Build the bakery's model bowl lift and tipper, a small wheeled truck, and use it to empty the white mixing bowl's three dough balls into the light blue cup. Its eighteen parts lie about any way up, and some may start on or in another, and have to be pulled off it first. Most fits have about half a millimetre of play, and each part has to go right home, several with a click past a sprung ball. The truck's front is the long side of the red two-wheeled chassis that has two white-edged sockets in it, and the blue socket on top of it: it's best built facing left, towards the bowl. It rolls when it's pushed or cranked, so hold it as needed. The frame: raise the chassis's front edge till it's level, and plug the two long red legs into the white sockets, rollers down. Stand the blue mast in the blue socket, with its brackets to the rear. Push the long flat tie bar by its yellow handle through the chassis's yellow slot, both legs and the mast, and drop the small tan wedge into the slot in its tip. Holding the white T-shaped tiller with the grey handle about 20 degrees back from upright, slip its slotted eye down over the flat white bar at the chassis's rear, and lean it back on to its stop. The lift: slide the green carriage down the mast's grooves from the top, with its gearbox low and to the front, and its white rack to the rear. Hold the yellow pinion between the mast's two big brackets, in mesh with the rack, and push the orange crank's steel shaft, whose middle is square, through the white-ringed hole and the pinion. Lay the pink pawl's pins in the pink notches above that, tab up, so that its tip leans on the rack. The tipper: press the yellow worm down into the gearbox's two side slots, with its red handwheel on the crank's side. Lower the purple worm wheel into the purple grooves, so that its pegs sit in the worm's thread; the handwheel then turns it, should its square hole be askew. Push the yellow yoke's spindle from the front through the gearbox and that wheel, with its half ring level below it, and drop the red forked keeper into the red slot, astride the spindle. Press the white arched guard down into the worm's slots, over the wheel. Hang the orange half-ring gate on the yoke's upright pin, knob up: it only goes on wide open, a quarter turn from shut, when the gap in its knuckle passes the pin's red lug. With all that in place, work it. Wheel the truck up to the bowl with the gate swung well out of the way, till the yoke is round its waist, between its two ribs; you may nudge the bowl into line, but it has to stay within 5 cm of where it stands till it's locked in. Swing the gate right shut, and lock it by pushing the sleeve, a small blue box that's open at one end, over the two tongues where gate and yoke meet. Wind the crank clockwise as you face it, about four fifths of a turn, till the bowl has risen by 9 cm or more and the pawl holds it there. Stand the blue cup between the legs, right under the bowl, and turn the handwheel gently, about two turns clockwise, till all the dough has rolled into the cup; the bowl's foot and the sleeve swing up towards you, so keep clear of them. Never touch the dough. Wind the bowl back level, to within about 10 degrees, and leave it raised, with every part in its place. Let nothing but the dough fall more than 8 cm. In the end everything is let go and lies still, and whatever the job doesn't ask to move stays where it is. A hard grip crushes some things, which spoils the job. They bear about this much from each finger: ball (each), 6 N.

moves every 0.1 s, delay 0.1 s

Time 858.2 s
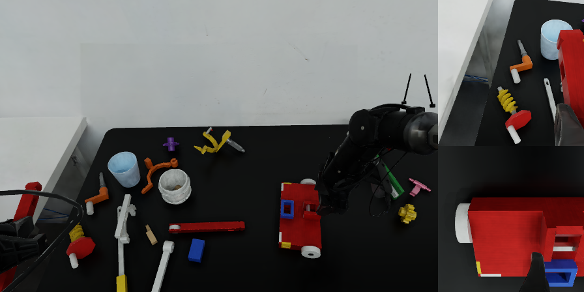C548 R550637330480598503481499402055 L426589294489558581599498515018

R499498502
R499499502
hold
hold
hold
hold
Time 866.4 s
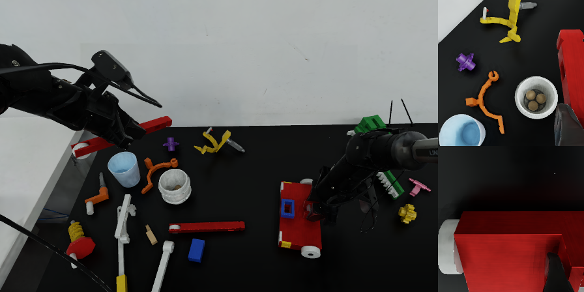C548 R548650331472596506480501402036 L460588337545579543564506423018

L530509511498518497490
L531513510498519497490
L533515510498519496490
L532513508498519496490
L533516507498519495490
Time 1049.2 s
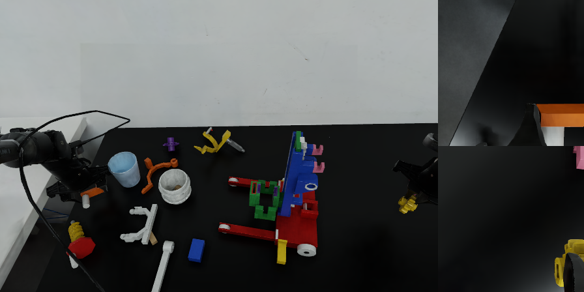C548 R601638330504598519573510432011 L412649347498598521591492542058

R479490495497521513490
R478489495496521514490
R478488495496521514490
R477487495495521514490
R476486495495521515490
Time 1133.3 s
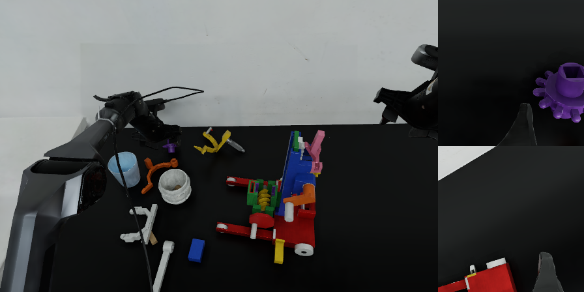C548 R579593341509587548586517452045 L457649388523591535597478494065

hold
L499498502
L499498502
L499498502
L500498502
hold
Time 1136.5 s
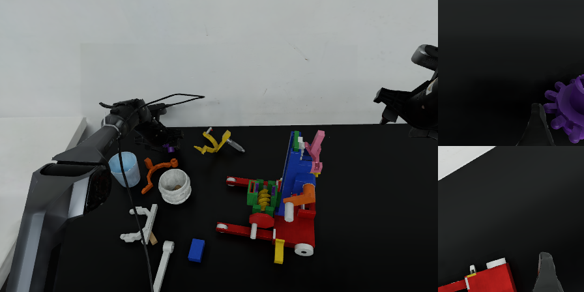C548 R579593341509587548586517452045 L457654391522590537597478496051

L500492491
L500484485
L500484487
L501486496
L501490502
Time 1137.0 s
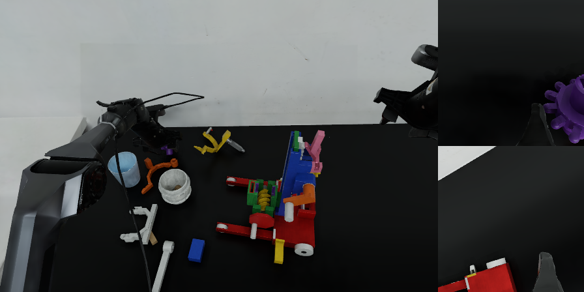C548 R579593341509587548586517452045 L457652386521591534598478497051

L501494502
L501495501
L501495501
L501496501
L501497501
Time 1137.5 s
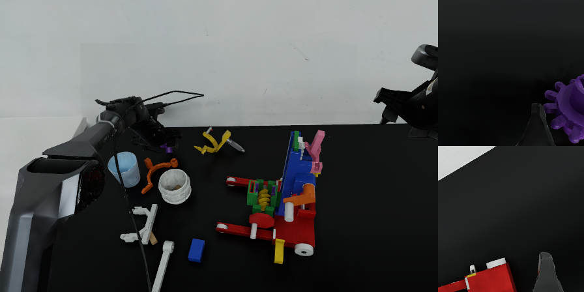C548 R579593341509587548586517452045 L457651387521591536598478497051

hold
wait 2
L516485496499494496490
L532470492497488491490
L545460487495483487490
L550459482493481486490
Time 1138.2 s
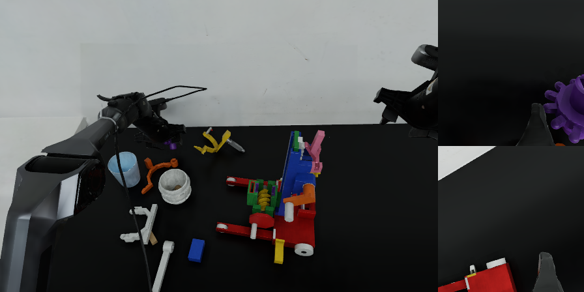C548 R579593341509587548586517452045 L462645386523590538596474503051

L547466477490480486490
L544472474488480487490
L539478473487481488490
L535481473488482490490
L526487478490486492490
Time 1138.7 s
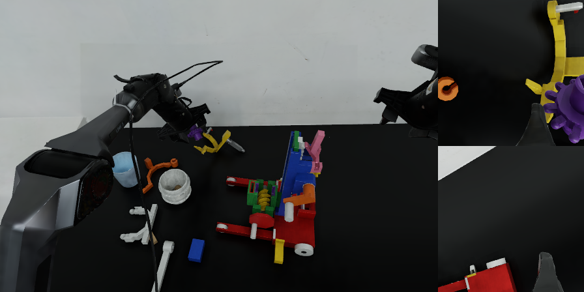C548 R579593341509587548586517452045 L481630379529589536586459530051

L525489477489486493490
L526489476488485493490
L521491478489487494490
L524491476489487494490
L525490473488486493490
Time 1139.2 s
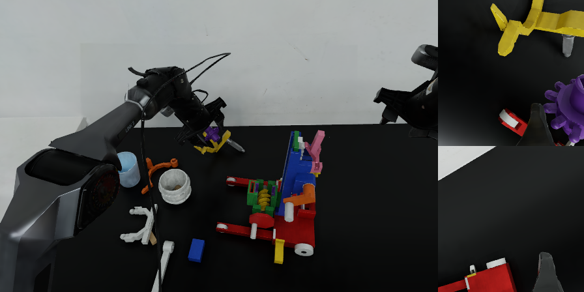C548 R579593341509587548586517452045 L493623372532589531574456551051

L519493477489487495490
L522494474488486495490
L523494472487485494490
L518497477489488496490
L519497474488487496490
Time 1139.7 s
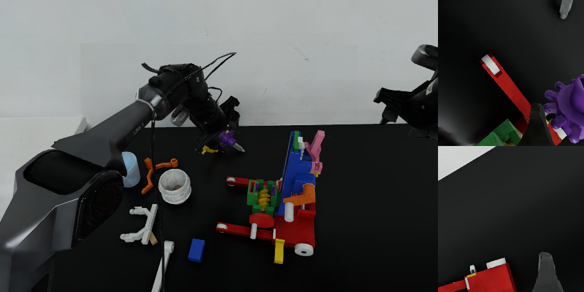C548 R579593341509587548586517452045 L502619363534590526559458568051

L521497470486485496490
L516498476488488497490
L518499473487487497490
L520501469486485497490
L514502476488488498490
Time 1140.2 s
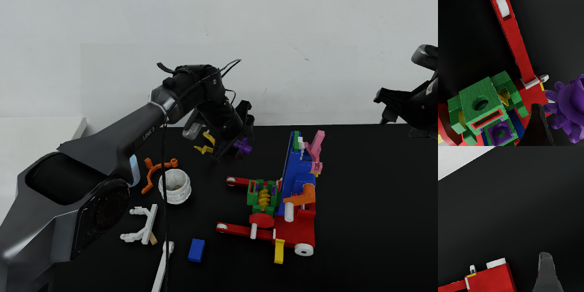C548 R579593341509587548586517452045 L510617354535591520544465582051

L517504472487487498490
L518505469486486498490
L512505475488488499490
L512508476489489499490
L511511478490490499490
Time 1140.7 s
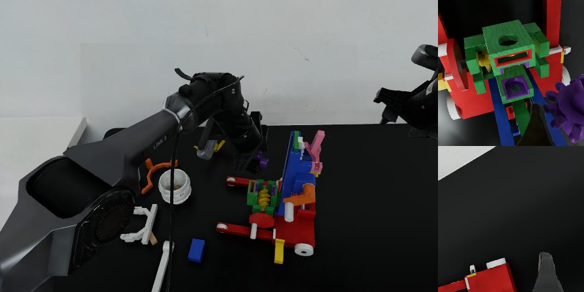C548 R579593341509587548586517452045 L518618344536592513528476593051

L510512479490489500490
L510511483492490499490
L506507490495493500490
L503508495497496500490
L500510499498497500490
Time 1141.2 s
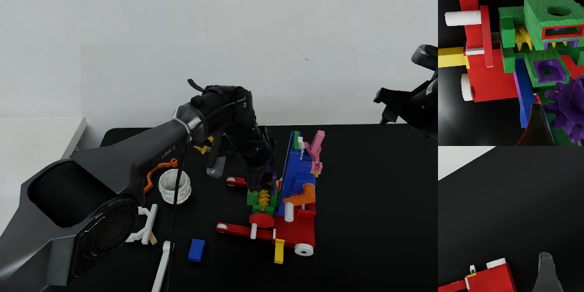C548 R579593341509587548586517452045 L521622337535593508518485597051

L499512500
L499510500
L499510500
L498512500
L498514500
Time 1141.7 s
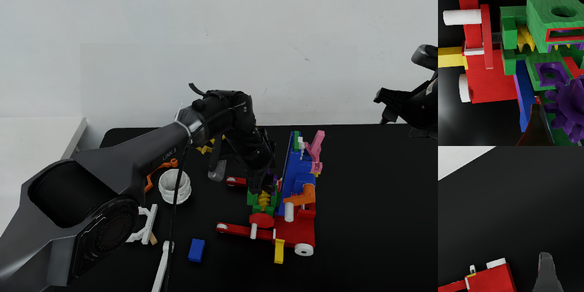C548 R579593341509587548586517452045 L522624337536593508516485598051

L498514500
L498512500
L498511499
L498510499
L498510499
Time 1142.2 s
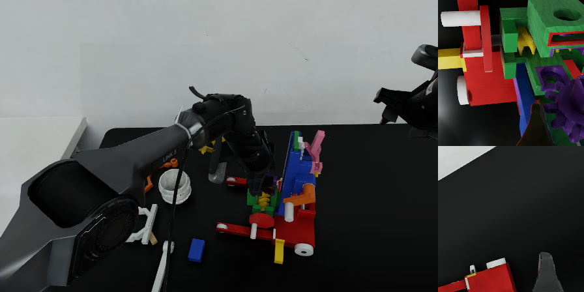C548 R579593341509587548586517452045 L522625338536593509515485598051

L498509499
L498510499
L498508499
L498506499
L499503500
hold
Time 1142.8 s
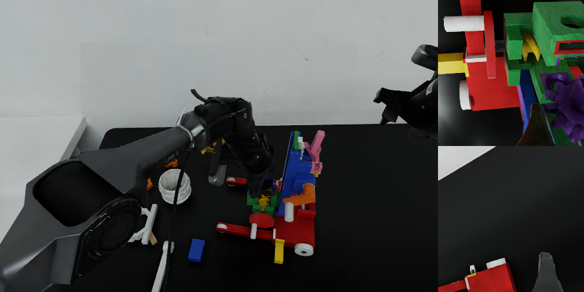C548 R579593341509587548586517452045 L521627337535593508515486598051

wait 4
L500502499
L501505499
L500505499
L500504500
L501503500
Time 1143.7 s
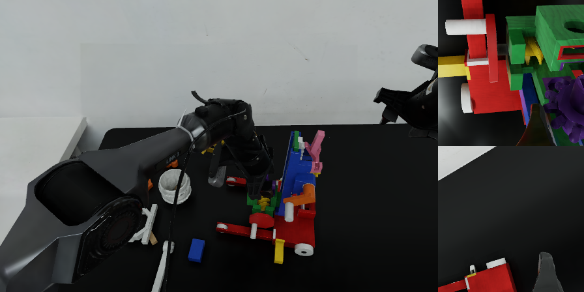C548 R579593341509587548586517452045 L521628337535593507515487598051

L501502500
hold
hold
hold
hold
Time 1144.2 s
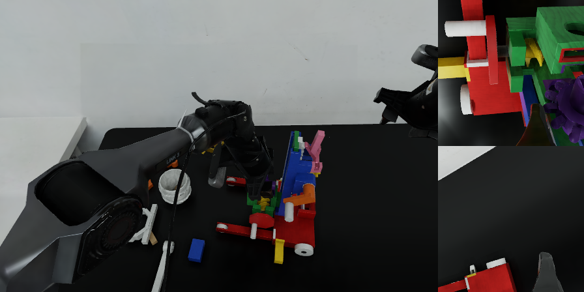C548 R579593341509587548586517452045 L521629337535593507515487598051

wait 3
L501500499
L501501499
L501502499
L501503500
L500503500
L500504500
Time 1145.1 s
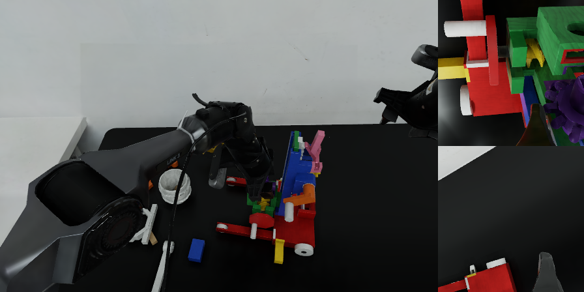C548 R579593341509587548586517452045 L521629337535593507515486598051

L500504500
L500506500
L500507500
L500506500
L501506500
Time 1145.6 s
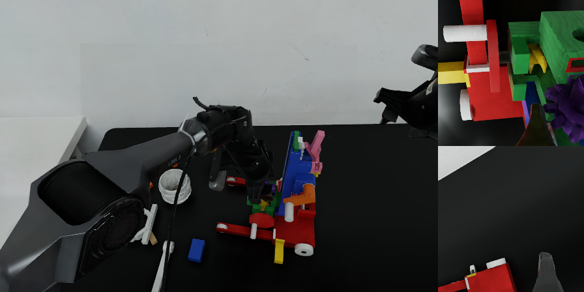C548 R579593341509587548586517452045 L521631337535593507515487598051

L501507500
L501506500
L500508500
L500510500
L500511500
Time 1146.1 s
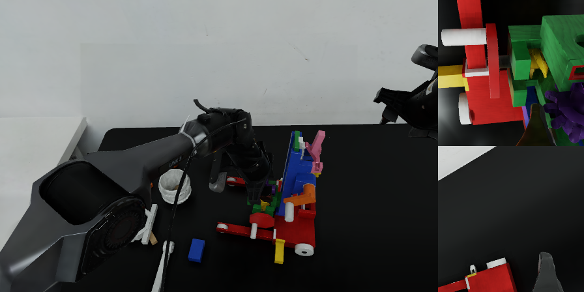C548 R579593341509587548586517452045 L521633337535593508515486598051

L501508500
L500508499
L499508498499500501490
L499508498
L498509497498501502490
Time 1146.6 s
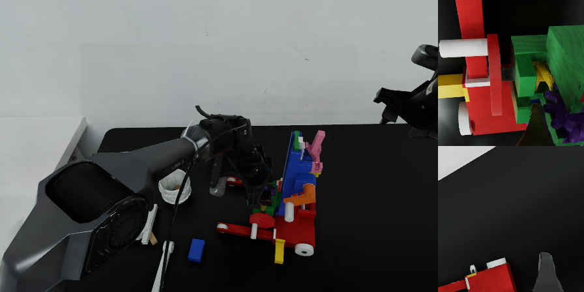C548 R579593341509587548586517452045 L521637337535593507515487598051

L498507497
L499506498
L499506497
L499506497
L499504498
L499503498499500501490
L499503498
L499503499
L499503498
L499503498
L499503498
L499503498
L499503498
L499502498
R492503512502501501500 L500500499500500500514
R483506524504502501500 L501498500
R477508533506503501500 L502497501501500499500
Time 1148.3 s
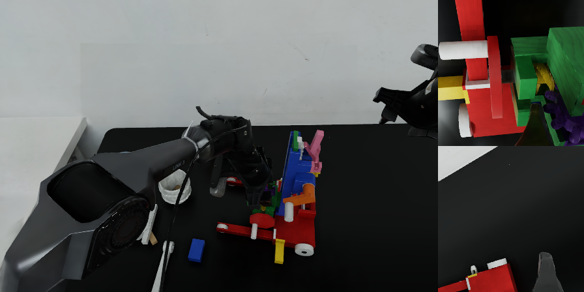C548 R578593343509587549586518452045 L521637337535593507515487598057

R473509536507502501483 L501496501501500499492
R470508535507502501483 L501496501501500499491
R470507533507502501491 L501496501501500499495
R467507531507501502500 L498490501
R466508530508500503500 L495483500
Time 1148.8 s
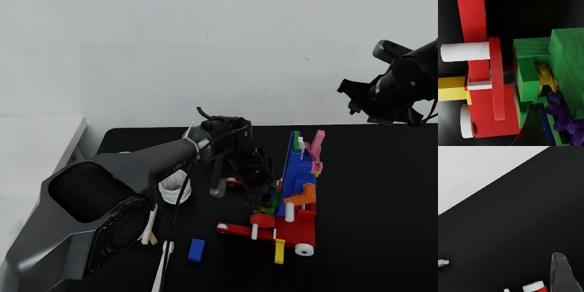C548 R566596356510583556584523451029 L521637336535594507516487598055

R465508528508500503500 L493479500
R463508526507500504500 L492473500
R461508525507499504500 L491470500
R462508523507499504500 L489470501
R460510521507498504500 L479468502500498498500
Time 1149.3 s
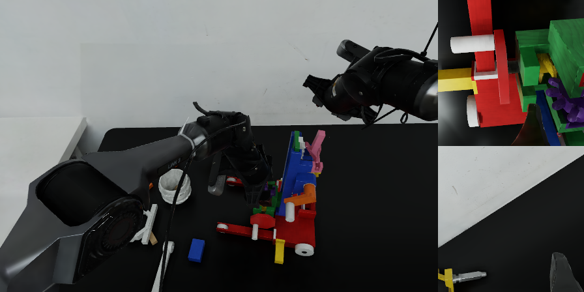C548 R552599366507577563583531453029 L520633335535593506516487598055

R459511519506498505500 L468466503498496497500
R459511517506498505500 L463465502497495496500
R458513515505497505500 L462466501496495493489
R458514513505497505500 L461468499496495491489
R459514512504497505500 L462470498496495491494
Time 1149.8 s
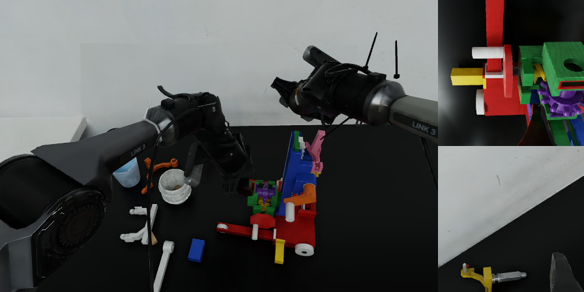C548 R536603373500572569581540458029 L508624336538593504510492599047

R458516509504496505500 L462471497496494489500
R458518507503496505500 L463472497496493488500
R458518506503496505500 L464473496497493487500
R458520504502496505500 L466475497498493487500
R458521502502496505500 L467476496499492486500
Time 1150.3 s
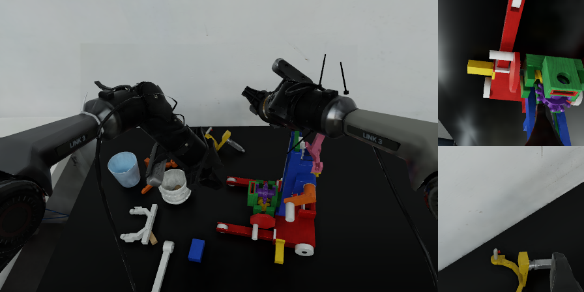C548 R520610376493569572580547463029 L492617335549587500500500600044

R460522501502496505500 L469478497499492487500
R461524499501495504500 L471479497500491487500
R461525498501495504500 L473480498501491487500
R462525497500495504500 L474481498502491487500
R463527495500495504500 L475481499503490487500
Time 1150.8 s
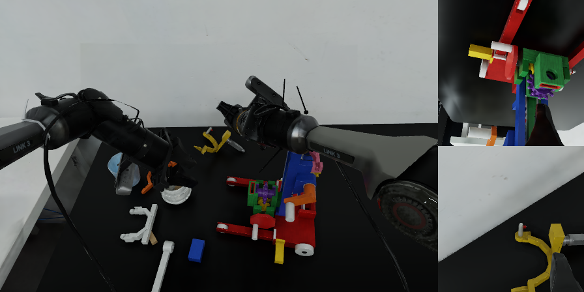C548 R504619375485567572579552468029 L479613333562578504487505599044

R464529493499495504500 L475482499503490487500
R465529492499495504500 L476483499503490488500
R466530490499495503500 L477484500504490488500
R467531489499495503500 L477485500504489489500
R469530489498495503500 L478485500505489490500
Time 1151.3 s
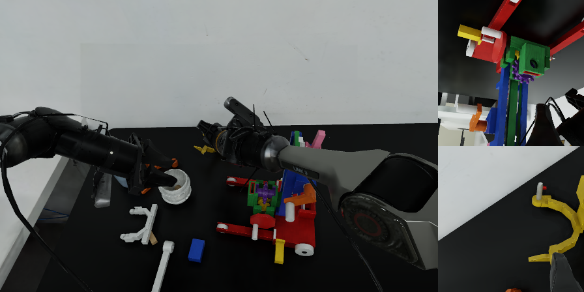C548 R491630372477567570578556472029 L468611333572568515473508596044

R479522492499497502500 L485486500504492493500
R489512496 L483487501505491492500
R495504499 L481488501505490491500
R498501501 L479489500505489491500
R498501501 L486489501504493494500
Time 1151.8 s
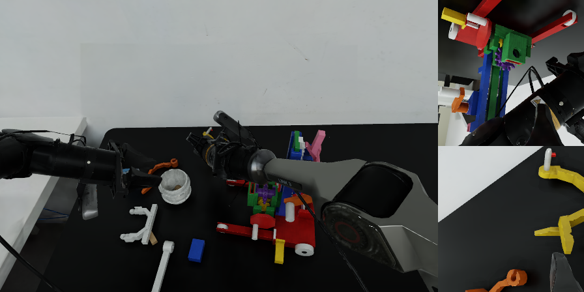C548 R485636370474567569577557473029 L460610332576560526461509592044

R498502500 L488489501504494495500
R498503500 L489489500504494495500
R499503499 L489489500504494495500
R499502499 L490489500504494496500
L490489500504495496500
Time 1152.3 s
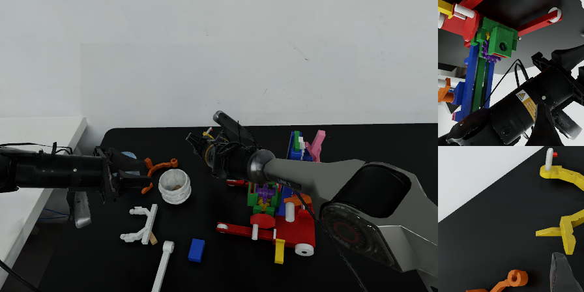C548 R484636370474567569577557474029 L455610332576555534453511588044

L490490500504495496500
L490490500504495496500
L494490500504496497500
L497489501503498498500
L499489501503499499500
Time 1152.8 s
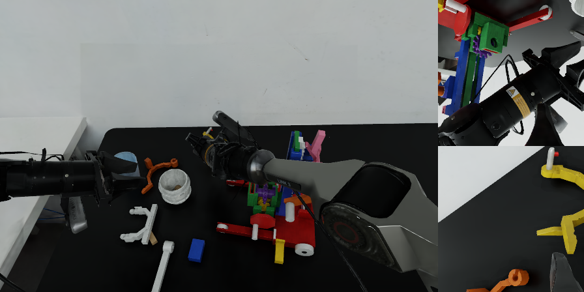C548 R484636370473567569577558474029 L452610332576553539448512585044

L498489501503499499500
L498489501504499499500
L499489501504499499500
L499491501
L500495500
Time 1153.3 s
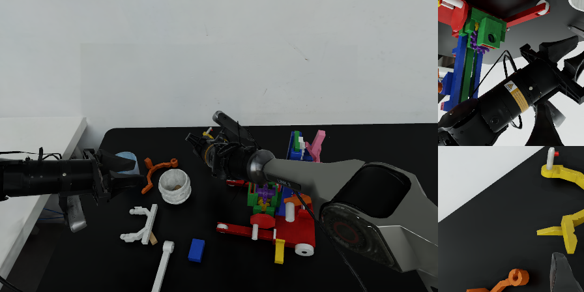C548 R484636370473567569577558474029 L452608332576551541448511585044

hold
hold
hold
hold
R497508507499499500500
R495514513
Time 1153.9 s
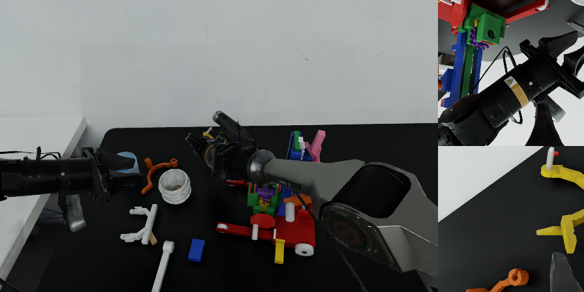C548 R484637370473567569578557474029 L452607332576550541448510585044

R493517516
R496513515
R498508515
R499505514
R500503513
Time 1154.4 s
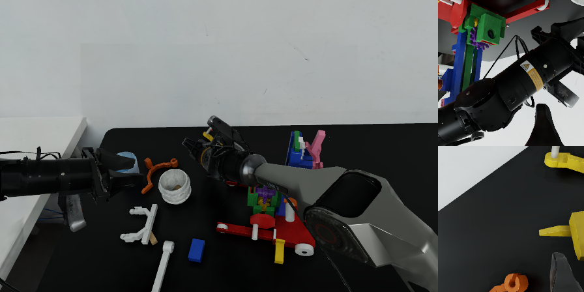C548 R480644374472568568578557475029 L452607332576550541448510585044

R502503512
R503503511
R504502509
R505502509
R504502510
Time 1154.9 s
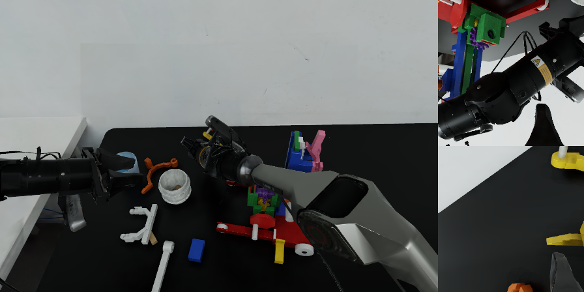C548 R479646376471568568578558476029 L452607332576550541448510585044

R504501509
R505499507
R506498505
R506497504
R505497504
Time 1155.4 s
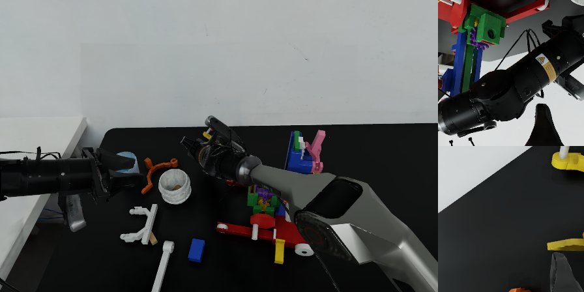C548 R479647378471568568578557475029 L452607332576550541448510585044

R506497504
R505497504
R503498503
R501498502
hold
hold
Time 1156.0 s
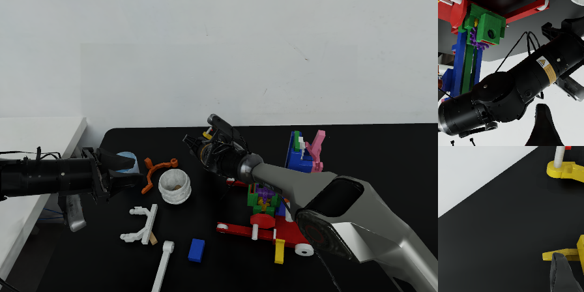C548 R480647379473568568578557474029 L452607332576550541448510585044

hold
hold
R499500499500499500471
R499500500500499500471
R499500500500500500486
R499500500500500500493
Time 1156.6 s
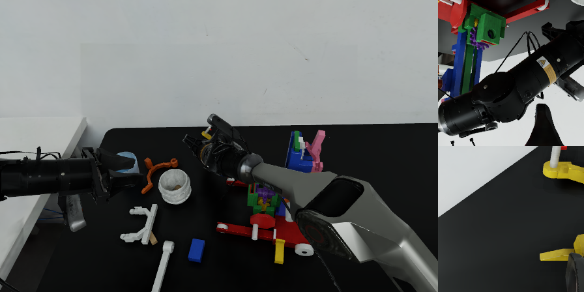C548 R480647379473568568578557474008 L452607332576550541448510585044

R500499500500500500493
R500499500500500500493
R500490500
R500481500
R500473500
R499465501
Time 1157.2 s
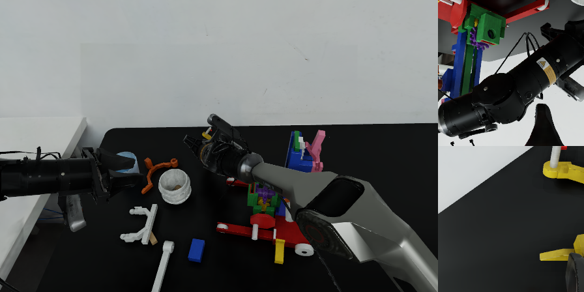C548 R481646378473570567579556473008 L452607332576550541448510585044

R499469502
R498478502
R499487501
R499491501
R499491501
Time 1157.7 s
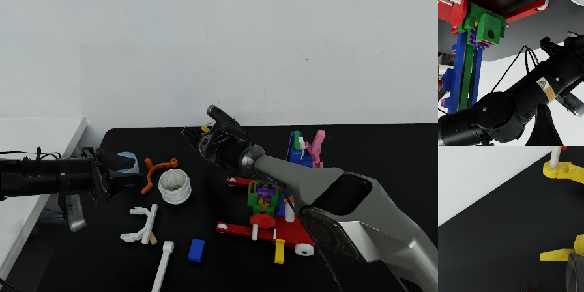C548 R480640378473569567578556473008 L452607332576550541448510585044

R499491501
R499492501
R499493501
R499496501
hold
hold
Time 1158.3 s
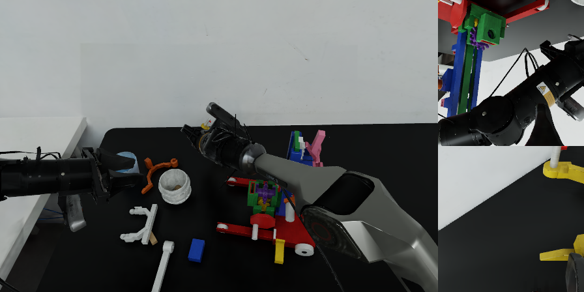C548 R480638379473569568578557474008 L452607332576550541448510585044

hold
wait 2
R499500485500498494493
R499499470500496487493
R500499469500496486493
R497497463501495485493
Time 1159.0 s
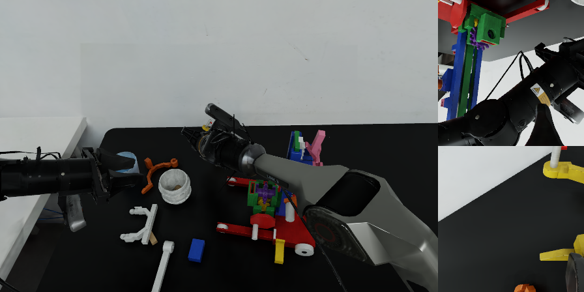C548 R481637375476570567582551475008 L452607332576550541448510585044

R498496460501495485493
R501497462500496485493
R502496460501495485493
R504496459501495484493
R505496459501494484493
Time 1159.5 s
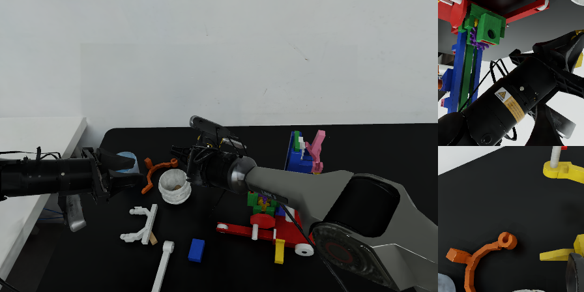C548 R479634359485574566592535483008 L452607332576550541448510585044

R505495458502494484493
R506495457502493484493
R507495458502493484493
R508496457503492485493
R509496457503492484493
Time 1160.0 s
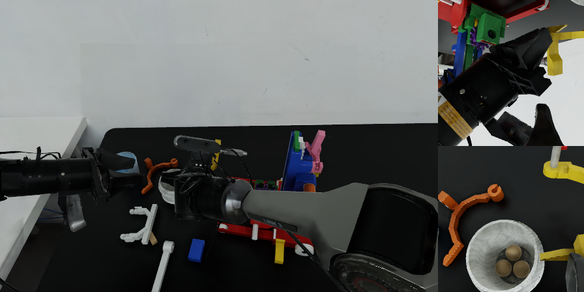C548 R480631342492575566598516493008 L452607332576550541448510585044

R509496459503492485493
R510497459504491485493
R511498458504490484493
R511499463504491485493
R511499465505491485493
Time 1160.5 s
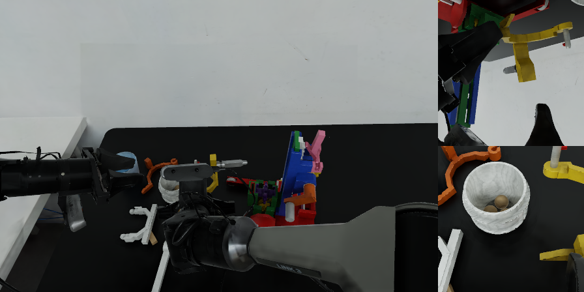C548 R482629324496574567600498507008 L452607332576550541448510585044

R511500468505491486493
R511500471505491487493
R509501479504493490493
R508501484505494492493
R508501486505495493493
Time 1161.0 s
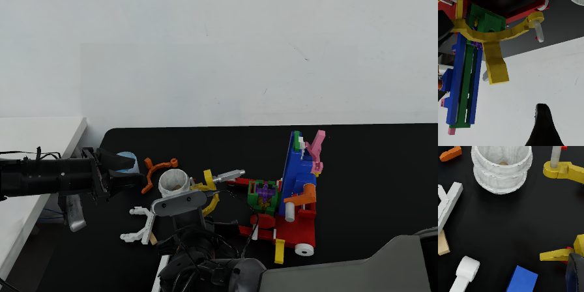C548 R484629312498571570597484519008 L452607332576550541448510585044

R508501487505495493493
R507501489504496494493
R507502491504497495493
R507502492503497495493
R507502492503497495493
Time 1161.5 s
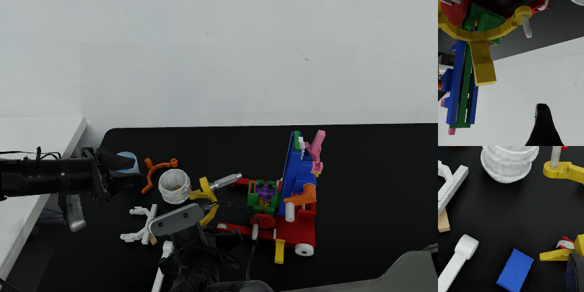C548 R484629307496569572594478526008 L452607332576550541448510585044

R507501491504498495493
R506501494504499496493
R506501497503499497493
R506501500502500498493
R506501501
